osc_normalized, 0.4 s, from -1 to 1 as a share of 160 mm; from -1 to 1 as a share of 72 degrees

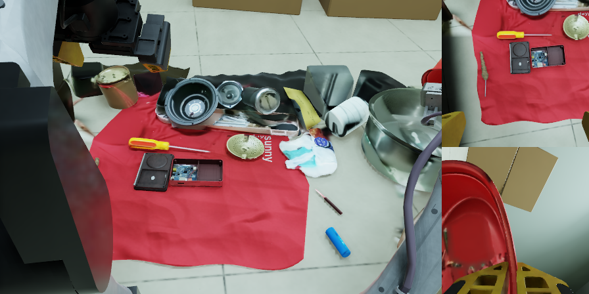R 498 -429 231, 99 -8 14, -10 39 92, 4. L 276 174 326, 50 1 -87, -1 -100 -2, 94. Camera -142 7 551, 75 4 -66, 8 -100 3

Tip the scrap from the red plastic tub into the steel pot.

[0.007, 0.009, 0.003, 0.000, 0.000, 0.000, 1.00, 0.000, 0.000, 0.000, 0.000, 0.000, 0.000, -1.00]
